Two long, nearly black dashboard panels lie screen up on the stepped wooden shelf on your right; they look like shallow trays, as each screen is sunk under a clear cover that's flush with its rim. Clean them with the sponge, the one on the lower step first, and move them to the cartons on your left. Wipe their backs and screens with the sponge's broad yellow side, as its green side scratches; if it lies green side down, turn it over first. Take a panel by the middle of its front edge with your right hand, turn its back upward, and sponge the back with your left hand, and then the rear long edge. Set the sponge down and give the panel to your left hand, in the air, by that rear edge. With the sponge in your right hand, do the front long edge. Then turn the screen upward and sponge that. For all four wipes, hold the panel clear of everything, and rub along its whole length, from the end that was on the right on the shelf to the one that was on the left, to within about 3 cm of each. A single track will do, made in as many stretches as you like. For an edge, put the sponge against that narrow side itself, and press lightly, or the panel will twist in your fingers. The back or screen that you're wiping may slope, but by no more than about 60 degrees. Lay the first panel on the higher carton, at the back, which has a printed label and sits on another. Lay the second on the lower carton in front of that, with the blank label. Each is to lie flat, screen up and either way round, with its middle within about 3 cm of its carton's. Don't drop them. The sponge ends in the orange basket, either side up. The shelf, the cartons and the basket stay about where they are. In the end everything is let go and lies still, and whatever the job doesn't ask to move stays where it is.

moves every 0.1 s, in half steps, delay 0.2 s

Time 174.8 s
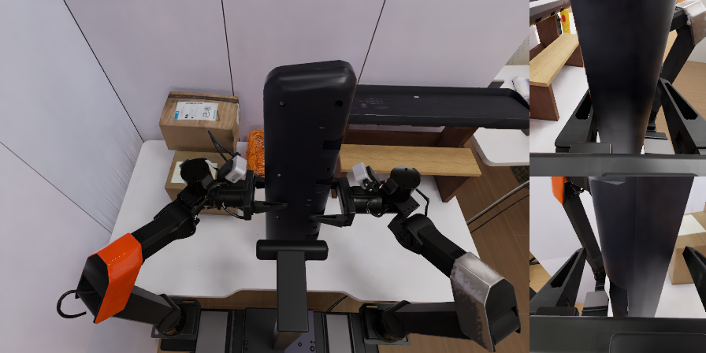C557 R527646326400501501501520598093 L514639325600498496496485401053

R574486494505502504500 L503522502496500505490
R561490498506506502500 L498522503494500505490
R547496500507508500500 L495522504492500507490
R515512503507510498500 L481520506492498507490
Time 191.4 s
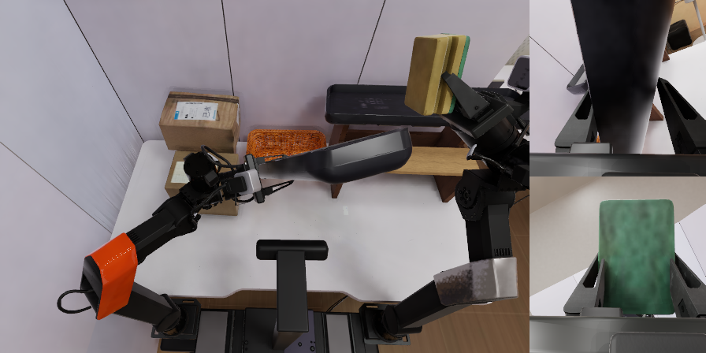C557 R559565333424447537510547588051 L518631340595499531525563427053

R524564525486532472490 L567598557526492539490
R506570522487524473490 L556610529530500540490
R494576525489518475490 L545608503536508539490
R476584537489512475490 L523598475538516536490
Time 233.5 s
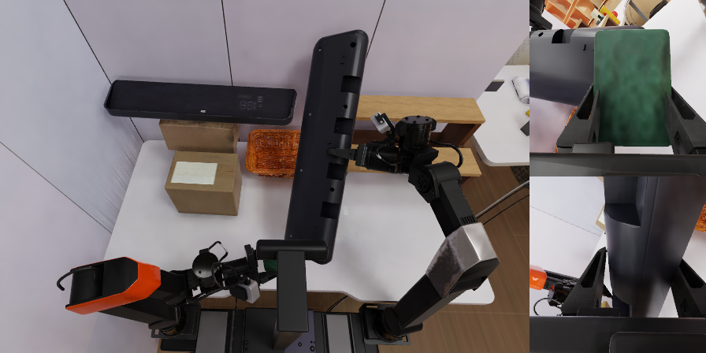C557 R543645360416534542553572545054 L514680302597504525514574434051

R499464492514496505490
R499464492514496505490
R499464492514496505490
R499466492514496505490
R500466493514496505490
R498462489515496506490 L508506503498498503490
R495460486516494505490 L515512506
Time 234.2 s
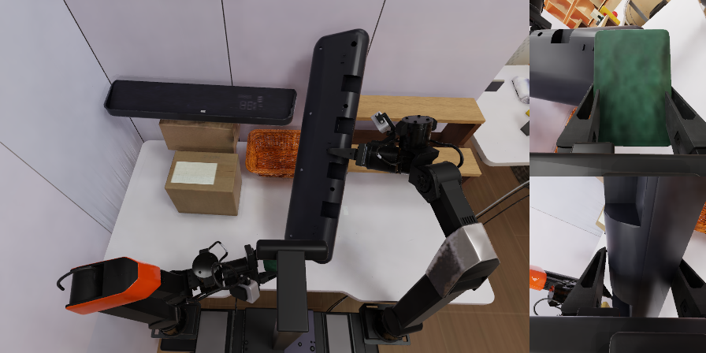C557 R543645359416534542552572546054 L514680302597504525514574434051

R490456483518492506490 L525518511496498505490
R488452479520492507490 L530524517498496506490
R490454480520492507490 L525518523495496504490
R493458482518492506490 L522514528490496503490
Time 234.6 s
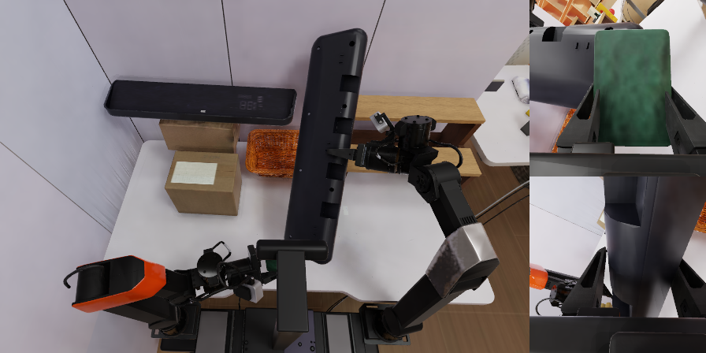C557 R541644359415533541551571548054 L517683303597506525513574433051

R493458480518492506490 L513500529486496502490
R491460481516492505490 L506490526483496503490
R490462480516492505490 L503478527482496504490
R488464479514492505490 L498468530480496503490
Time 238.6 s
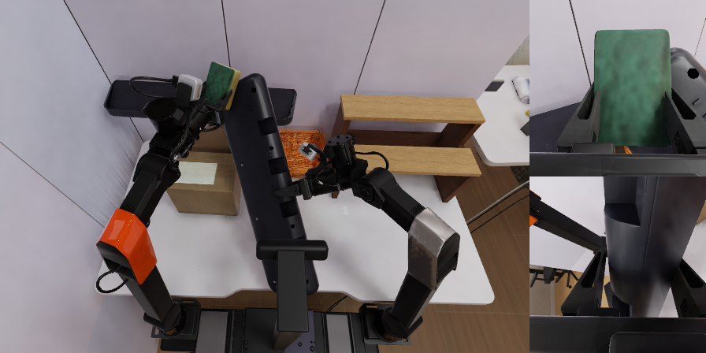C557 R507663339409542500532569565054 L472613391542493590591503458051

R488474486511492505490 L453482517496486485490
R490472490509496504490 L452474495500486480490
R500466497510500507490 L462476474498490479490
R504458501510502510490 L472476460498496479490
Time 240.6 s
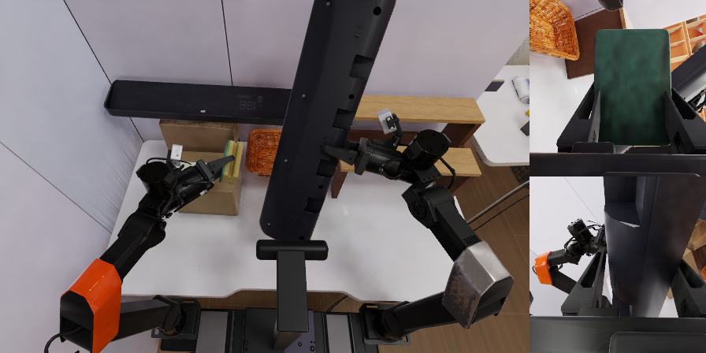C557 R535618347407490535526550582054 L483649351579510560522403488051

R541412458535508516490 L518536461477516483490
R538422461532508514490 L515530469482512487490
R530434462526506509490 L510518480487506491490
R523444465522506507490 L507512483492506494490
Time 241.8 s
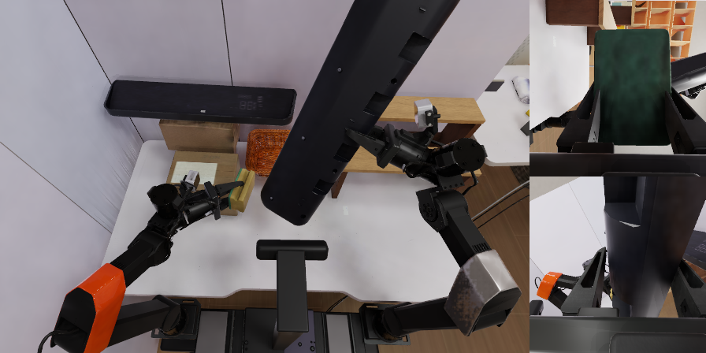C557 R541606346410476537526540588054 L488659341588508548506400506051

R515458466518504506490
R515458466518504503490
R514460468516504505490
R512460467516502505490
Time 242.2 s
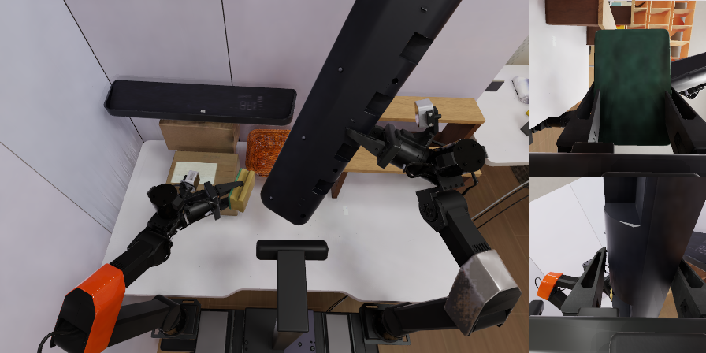C557 R541606346410475537526539588054 L488659341588508548506400506051

R513458465516502505490
R500500500500500500490
hold
R502494497
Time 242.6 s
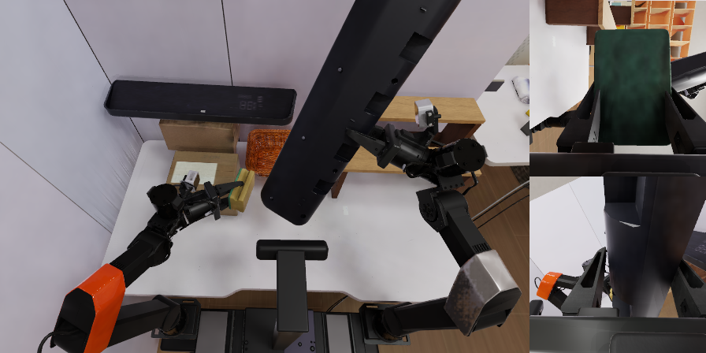C557 R541606346410476537526540588054 L488659341588508548506400506051

R506482492508502503490
R509472484512502504490
R509468484513502502490
R507470483513502502490
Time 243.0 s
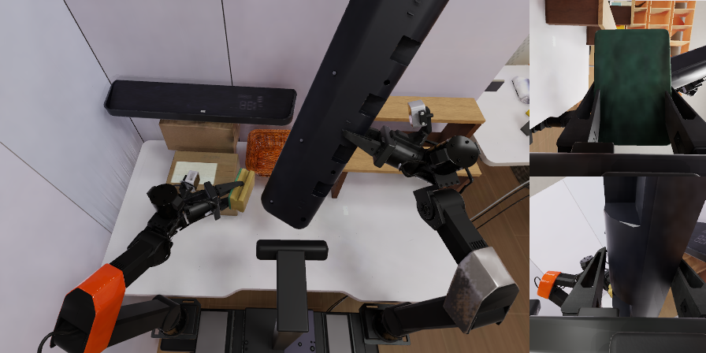C557 R541610348410479538526544586054 L488659341588508548506400506051

R507470483512502504490
R509470484514502505490
R509470484514504505490
R509470484513504502490
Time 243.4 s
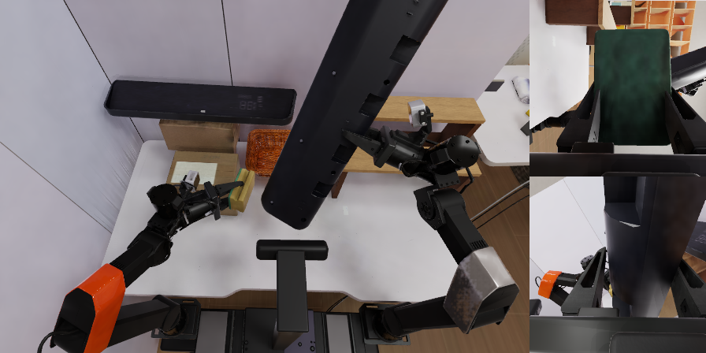C557 R541610348410479537526544586054 L488659341588508548506400506051

R509470484512502504490
R509468481514502505490
R509468481515502503490
R509470484513502502490
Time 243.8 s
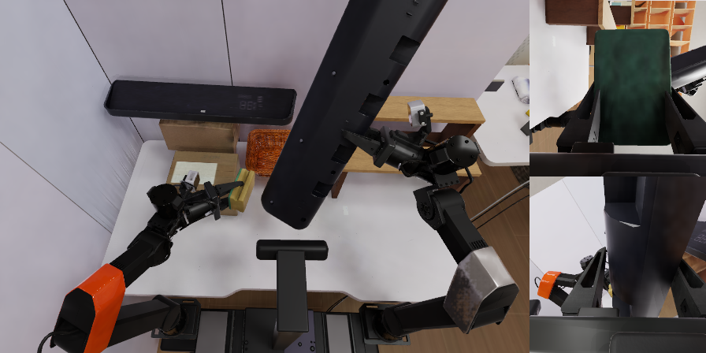C557 R541610348410479538526544586054 L488659341588508548506400506051

R509470484513502502490
R507470483515502503490
R507470483512504504490
R509470484512504504490
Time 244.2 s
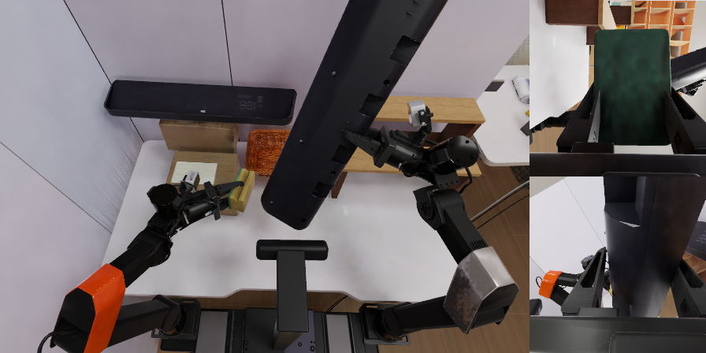C557 R541610347410479537525544586054 L488659341588508548506400506051

R509470484512504504490
R509468481515502503490
R509468481515502503490
R509468481515502503490 L504506498
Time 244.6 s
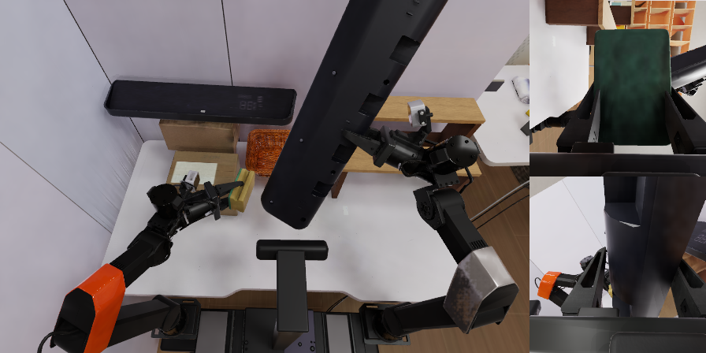C557 R541610348410479538526545586054 L488659341588508547506400506051

R509468481515502503490 L508514496497500498490
R507468480515502503490 L518528493494498495490
R505474484512500504490 L523538492494498495490
R505482486508500503490 L528540486492500497490
R504486488506500502490 L529540487491500499490
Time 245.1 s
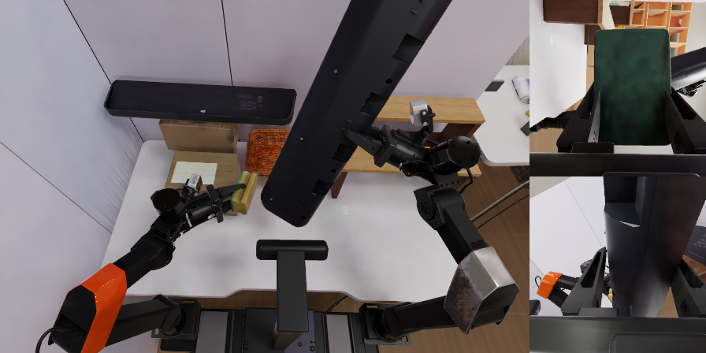C557 R541608347410477537526541587054 L491662340587506548502400508051

R503492490 L529526487494500498490
R501492491 L528518488
R498496489504500498490 L526502494504504508490
R495498486504498498490 L526490499511506513490
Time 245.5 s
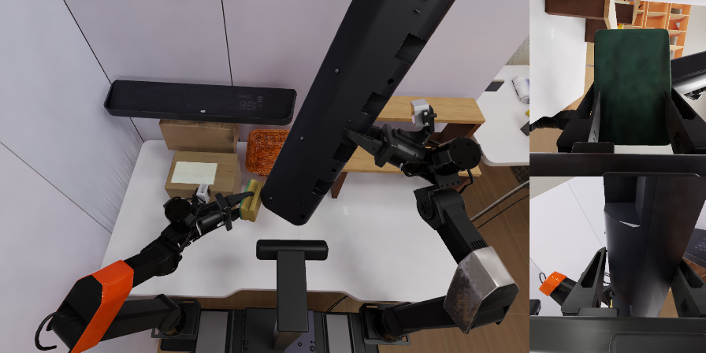C557 R541608347410477537525541588054 L495666337587506549500401511051

R492502484503494500490 L519474504515508516490
R490504483503494500490 L514464508518508516490
R487510483504492498490 L513452512521502505490
R486514482504492495490 L515444516522498497490
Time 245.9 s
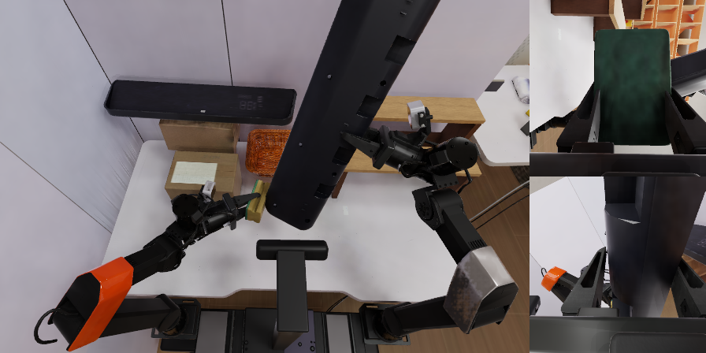C557 R539610346409478534524540588054 L499664337588512546512401503051

R484516481504490495490 L518444516522494494490
R484518481501490498490 L518444516520494493490
R486518482501492498490 L518442513519496491490
R487514483503492500490 L515440516519494491490
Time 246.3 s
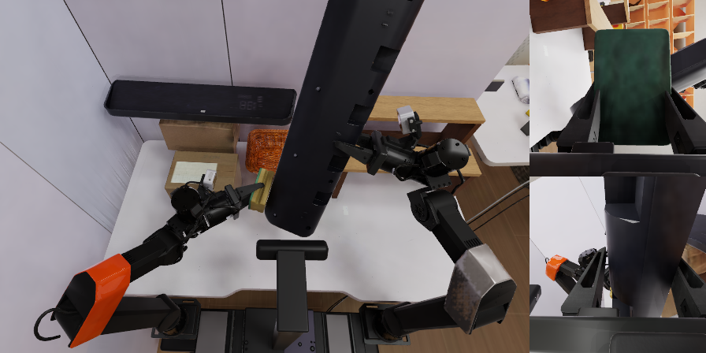C557 R536615344406481528519539590054 L501653340587502549509401488051

R487512481503492500490 L514438518518494493490
R487512481503492500490 L513438519518494493490
R485514479501492498490 L510440520516494495490
R487514478501492498490 L510440520516494495490
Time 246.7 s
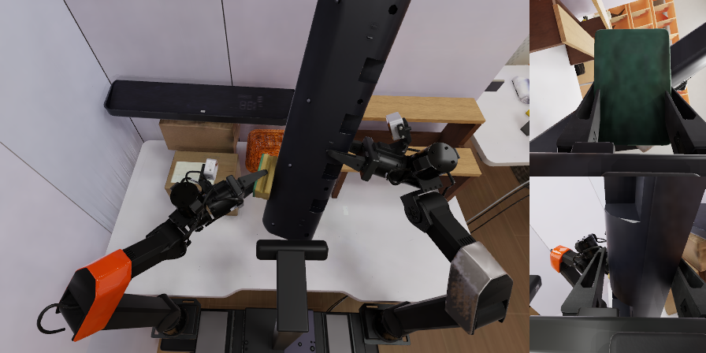C557 R533619342404483523515540590054 L503641343584491553504403476051

R487514478501490498490 L507440520516494495490
R488514476501490498490 L507442520518494496490
R488516476503490500490 L506444522518494496490
R487518478501490498490 L504444525516492495490
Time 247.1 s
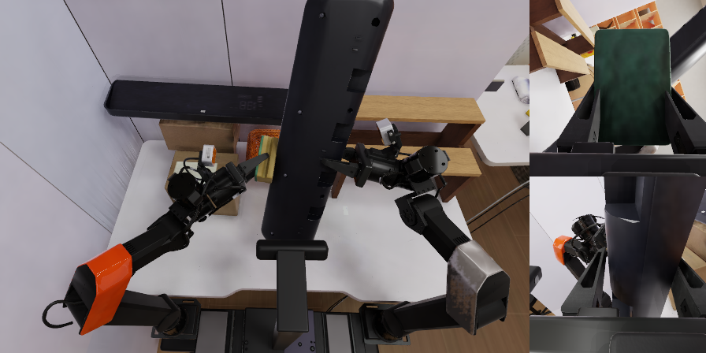C557 R530624340403485518511541591054 L504629346581481555502406465051

R483520475498490499490 L503444527518492496490
R483520475498490499490 L503444527518492496490
R484522474498488499490 L502446528518494496490
R483524473498488499490 L502448528518494496490
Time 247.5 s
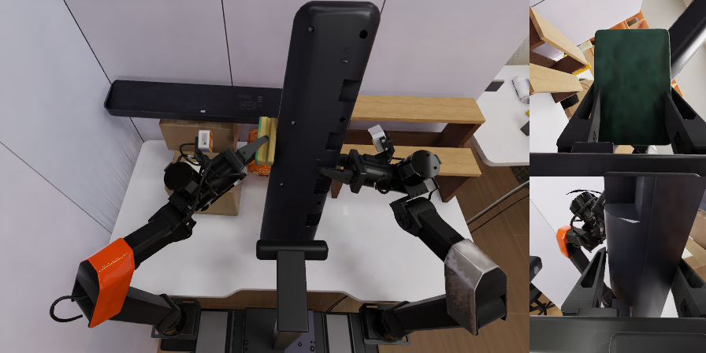C557 R527628338402486513506541591054 L503616351577470557501412452051

R481524471497488498490 L499448532518492496490
R481526471497486498490 L499450532517492497490
R482526470498486496490 L499450532518494499490
R482528470498486496490 L498452533518494499490
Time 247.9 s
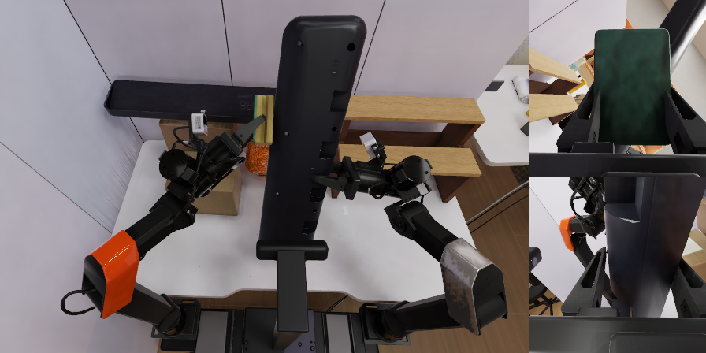C557 R525632335401486509503542591054 L501605354573461556501418442051

R481532471495486496490 L496456536517492500490
R481534469495484496490 L494460538517492500490
R481534469495484496490 L492460539517492500490
R480534470495486496490 L489462542517492500490
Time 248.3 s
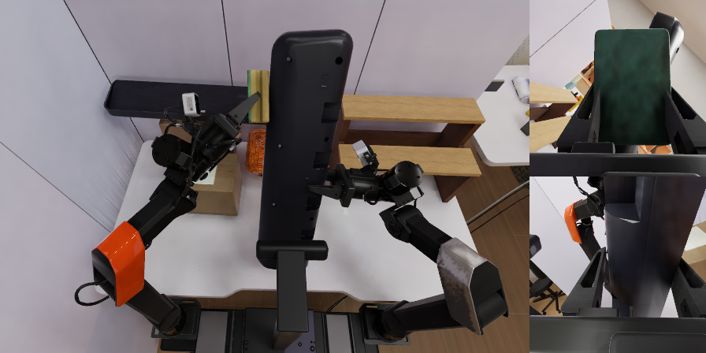C557 R522637331401488504498543590054 L498594358570452553502428431051

R480536473495486496490 L488464543519490501490
R480538473495486496490 L487466545519490501490
R482538474495488496490 L491470543516492502490
R483536475496488495490 L495474544516492502490
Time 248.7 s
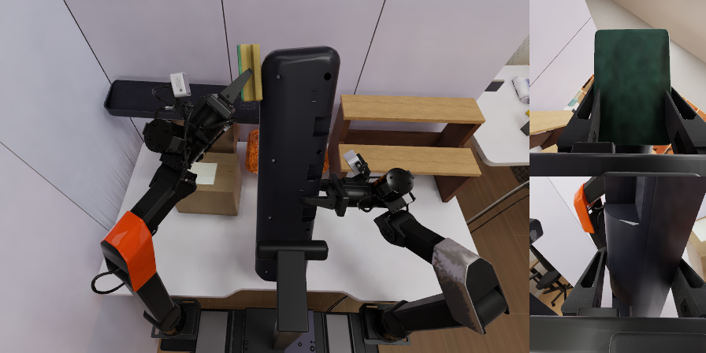C557 R520643327401489497493545589054 L494583363566443549506439421051

R487530481496490495490 L483480537516492502490
R490526483495490496490 L468488534515494503490
R495520489497494498490 L452496525514494505490
R499512494 L442494515515492506490
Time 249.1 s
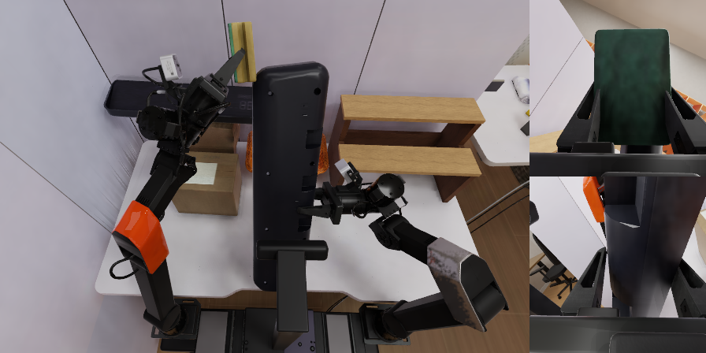C557 R517648323401492491488547588054 L491578367566439544509449415051

R515496496503504502490 L466518505508494516490
R530486497505510504490 L496542499501496526490
R542474494509514504490 L523574489499500539490
R549460487514514508490 L536596482500502547490
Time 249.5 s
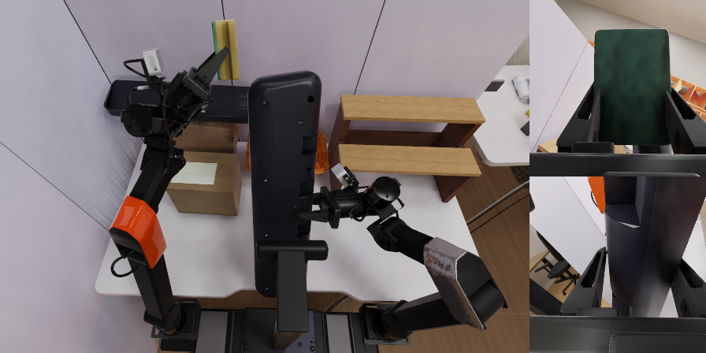C557 R518651323401493492489549587054 L485581369571443541516456412051

R545456479515512506490 L546620474498504550490
R539460477514510505490 L554634467499508552490
R531466478512506504490 L557640463501514550490
R523470482513504502490 L557642463501514546490
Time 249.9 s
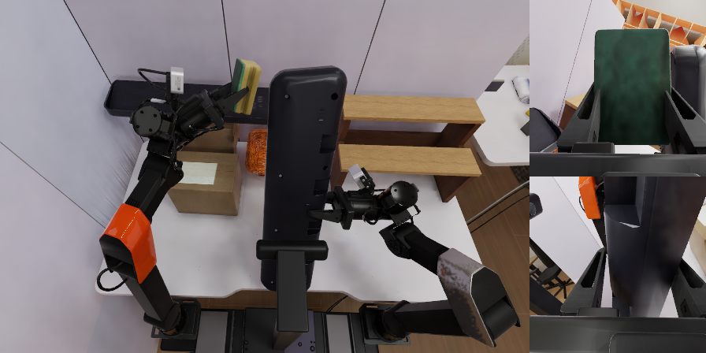C557 R525647322400491500496544590054 L495605366588472539529466411051

R516478482510502500490 L556646464501514543490
R513478482507502500490 L554650463500516544490
R510476483510502500490 L550650462501518543490
R509476484510500500490 L550652462499520542490
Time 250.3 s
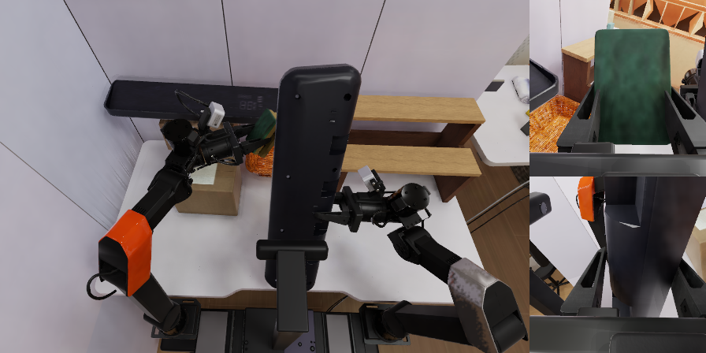C557 R528645321400492501498540591054 L506634359595501530529479407051

R508476486510500500490 L547658463501520543490
R508480486510500500490 L549662464500520544490
R507480488508500499490 L544666463499520546490
R507482488508500499490 L542668459501522546490
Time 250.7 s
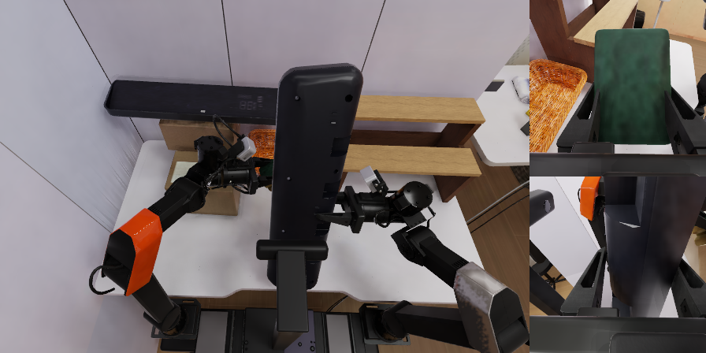C557 R528643320400493501499537593054 L515663351594528518521491403051

R507482488508498499490 L537664460500524544490
R507482488508498499490 L534662458500524544490
R505482489507500500490 L528644466500520540490
R504484491507500500490 L522628467498518536490
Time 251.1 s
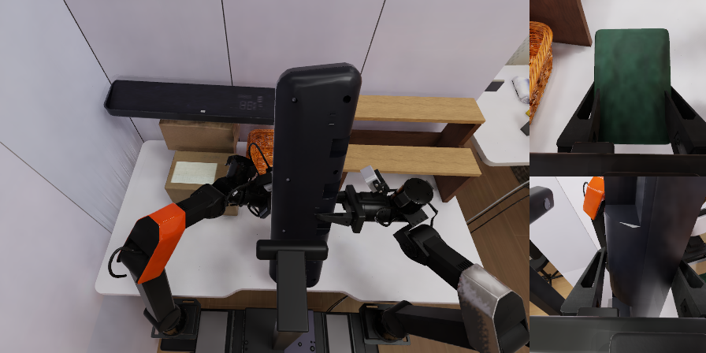C557 R528643319400496500499534594054 L521692344584554506507501400051

R504486491 L514610478497512525490
R504486491 L509602487498508516490
R506486492 L504588495499504509490
R506488492 L500574497497502508490
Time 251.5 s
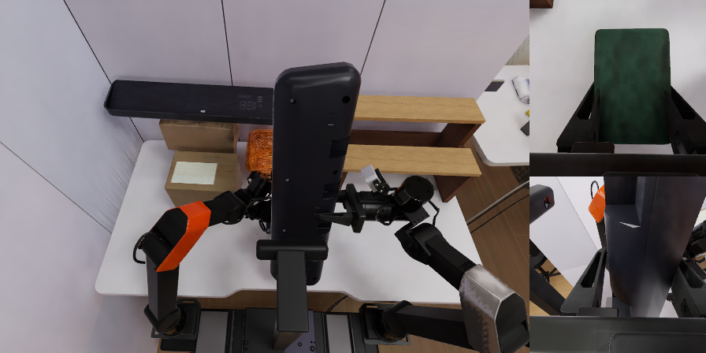C557 R528642319400497501499533594054 L524712339574567500498502400051

R504488491 L498556499498502506490
R504488491 L500542500
R504488491 L500524500
R504488491 L497514500
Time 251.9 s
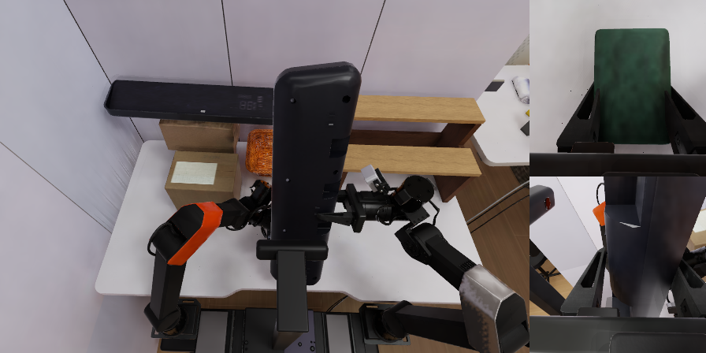C557 R528642319400497501499533595054 L525722339573569498497501400051

R506488492 L499506502
R506488492 L499506502
R504488491 L499506502
R504488491 L499506502
R504488491 L499506502
R506488492 L499506502
R506488492 L499504502
R504488491
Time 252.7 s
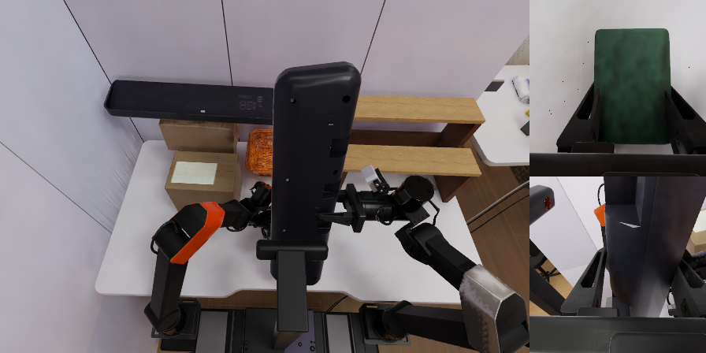C557 R528642319400497501499533594054 L525724338572569498496500400051

R504488491
R504488491
R504488491
R506488492 L500500500500498500540
R506488492 L500500500500500500540
R504488491 L500492500500500500536
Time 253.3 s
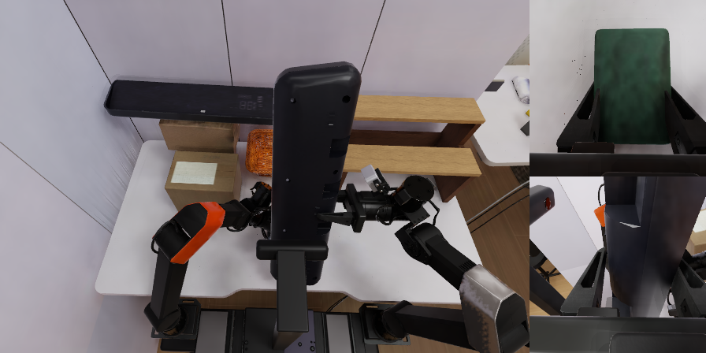C557 R528642319400497501499533594054 L525724339572569498497501400058

R504488491 L500482500500500500516
R504488491 L500460500
R504488491 L502436501
R506488492 L502420504502498494500
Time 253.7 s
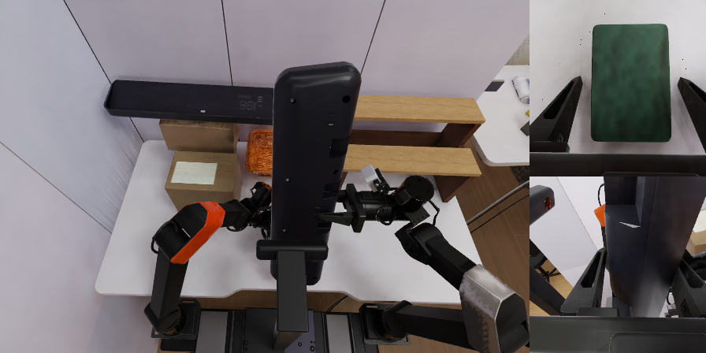C557 R528642319400497501499533594054 L524723338570571497497499400093

R509488491 L500416503503498492500
R514490491 L486412502500498483500
R519492491503500500490 L472408502499496474500
R523494489504502498490 L452392505498490466500
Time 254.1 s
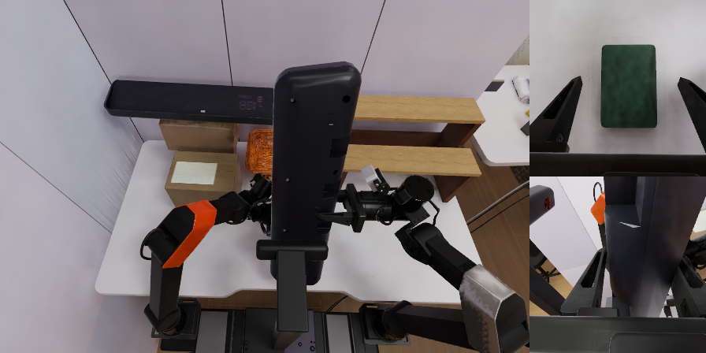C557 R529642320400497500499533595054 L524710338574568496496499400093

R525494486 L442378502495490459500
R525490483507500500490 L431366499499490454500
R522490484508500499490 L425362497499488454500
R513494489508500499490 L422362488496490455500
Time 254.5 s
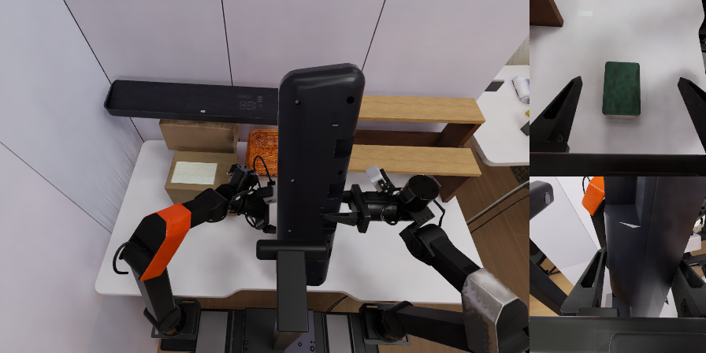C557 R532643319400498501501532595054 L515690338588547497500493400093

R502494494510498500490 L424364479497492456500
R488492503513498502490 L431372469500494460500
R475494514513500502490 L440376461499496464500
R468500524512500501490 L454392459501498471500
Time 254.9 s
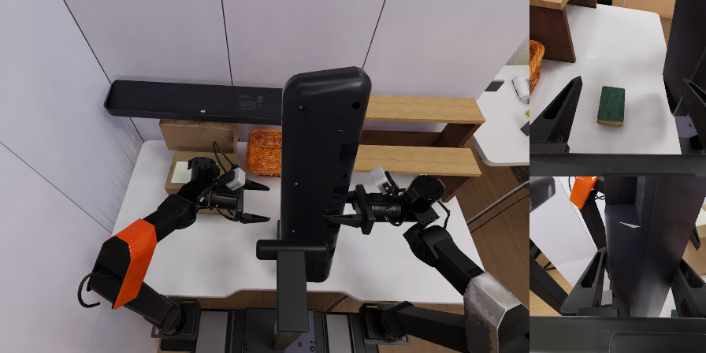C557 R532642319400498502501525597054 L501663335599516499502483401093

R467506525507500500490 L462408460504500478500
R470506520 L472432464502502484500
R477502515504498501490 L477446473501502488500
R484498508506498502490 L484466481500500493500
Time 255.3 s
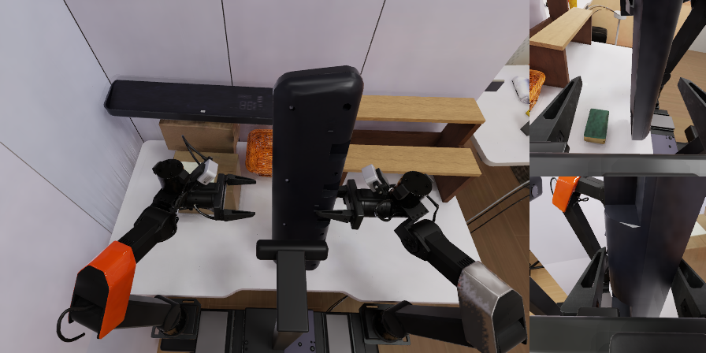C557 R527643323400498503502521598054 L495648329600503499500482402093

R489494505506498502490 L489476485
R494494501 L494486488
R497494500 L496490492
R498496499 L498496496
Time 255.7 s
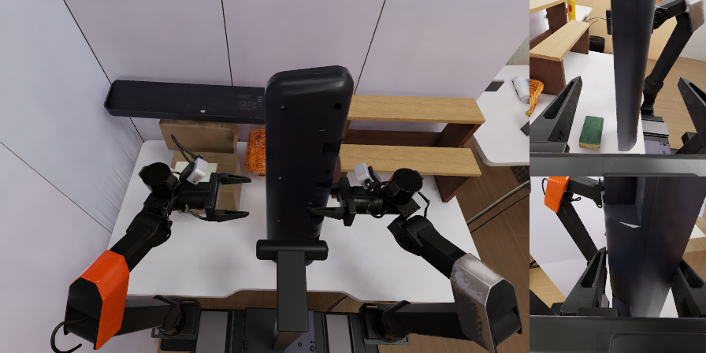C557 R525644325400498502502519598054 L493644327600500499499482402093

R500496497 L497496498
R500494497 L497496498
R500496497 L498496496
R500496497 L498496496
R500494497 L498496496
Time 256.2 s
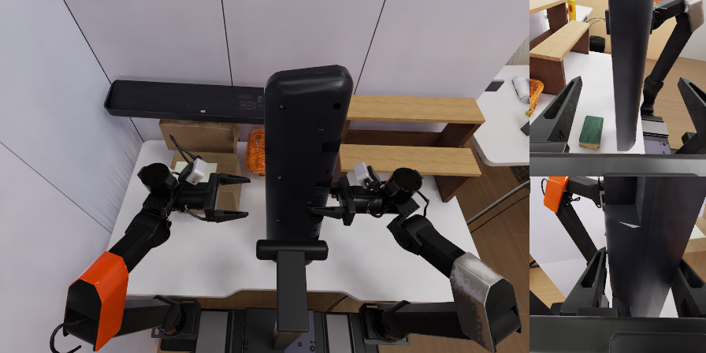C557 R525644325400498502502519598054 L493644327600500499499482402093

R500496497 L498496496
R500496497 L498496496
R500494497 L498496496
R500496497 L500498497
R500496497
R500496497
R500496497
R500496497 L507498498
R500496500 L514498498501502498500
L532496496
L547498497
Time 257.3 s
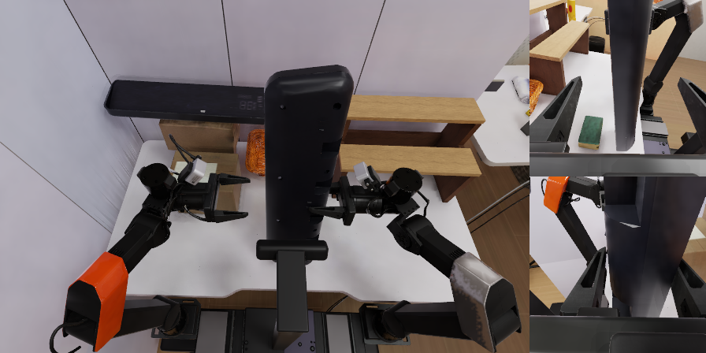C557 R525643325400498502502518598054 L493644326600500499499482402093

L561500495
L565502496
L561502495497506500500
L555504496497506500500
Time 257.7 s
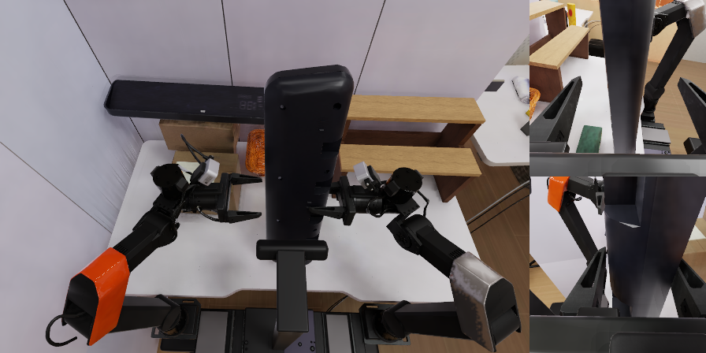C557 R525643325400498502501518598054 L503642326600499500500483402093

L546504499
L538504498
L528504498
L523502499
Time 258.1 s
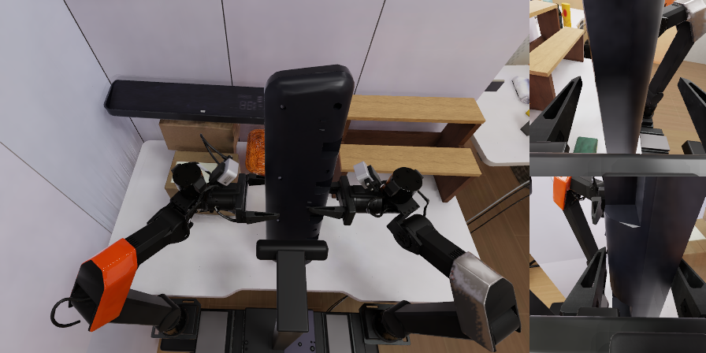C557 R525643325400498502501518598054 L511642325600499498498481402093

L514502501
L509504501
L503504502
L503502502
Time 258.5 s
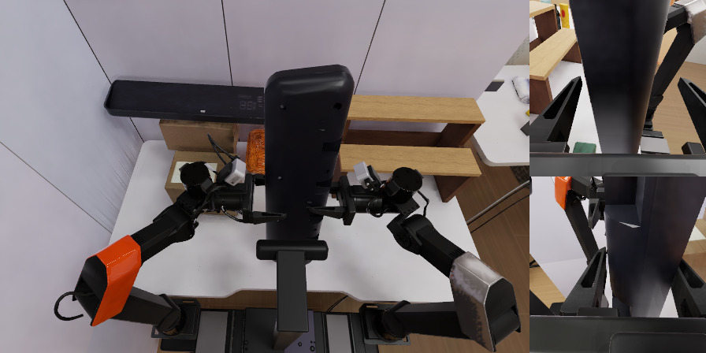C557 R525643325400498502501518598054 L514642325600499497497481402093

L503502502
L503502502
L503504502
L503504502
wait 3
L502502501500500500460
L500500500500500500460
L500500500500500500460
L500500500500500500460
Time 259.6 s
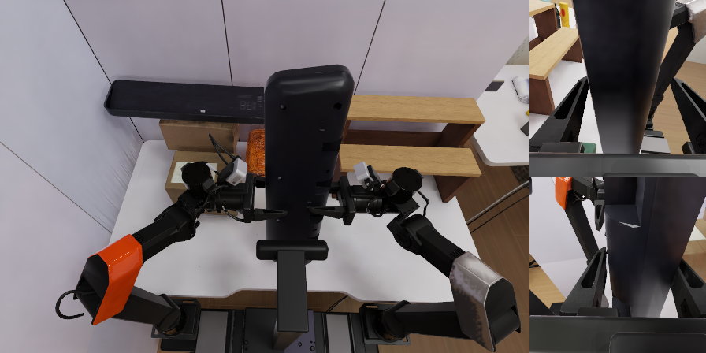C557 R525643325400498501501518598054 L514642325600499497497481402056

L501500498500500500460
L500500497500500500460
L501500498500500500460
hold
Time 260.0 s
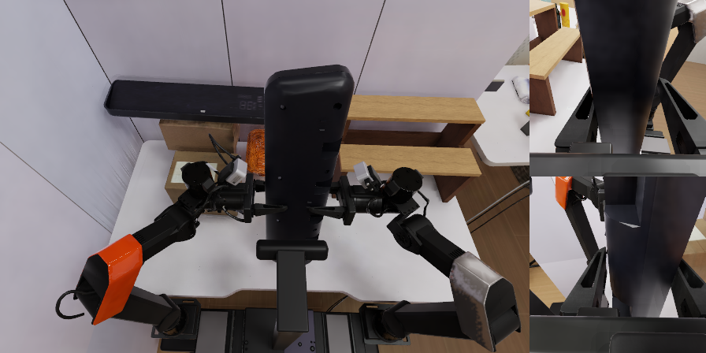C557 R525643325400498501501518598054 L514642325600499497497481402053

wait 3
R500506500498500499490 L498494496501500498490
R499512502495500496490 L498488496504500495490
R497512500 L497490498
R497512500 L497490498
R499512502 L498490499
R497512500 L497490498
